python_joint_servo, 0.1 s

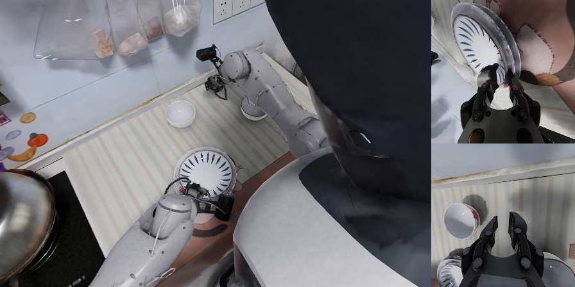R joints -41 -88 87 -65 -79 6 68, 644 -208 91, 58 13 -80, -2 -98 -18, 23. L joints 48 -38 -17 -124 116 -45 -23, 315 71 51, 35 -45 -82, -50 64 -57, 16. Camera 44 193 815, 44 -31 -84, -58 -81 0
right.servo_j([-0.719, -1.532, 1.522, -1.130, -1.370, 0.096, 1.195])
right.gripper.move(0.023)
left.servo_j([0.844, -0.659, -0.298, -2.164, 2.025, -0.778, -0.396])
left.gripper.move(0.016)

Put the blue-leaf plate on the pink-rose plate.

right.servo_j([-0.739, -1.576, 1.494, -1.161, -1.404, 0.159, 1.197])
left.servo_j([0.795, -0.573, -0.281, -2.249, 1.964, -0.776, -0.410])
left.gripper.move(0.014)
